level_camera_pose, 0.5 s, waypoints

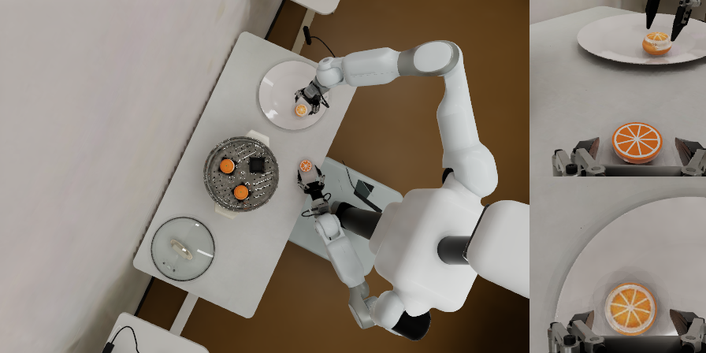R 181 1415 360, -19 96 -19, -71 0 71, 79. L 202 1439 89, -23 47 85, 96 0 27, 80. Camera 1466, 1 100 4, 100 -1 0
R545854340481596481429500571079 L550860272477547585596500527080

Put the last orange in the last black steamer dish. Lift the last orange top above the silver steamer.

R545859339481596481429500571080 L550863276477547585596500527080
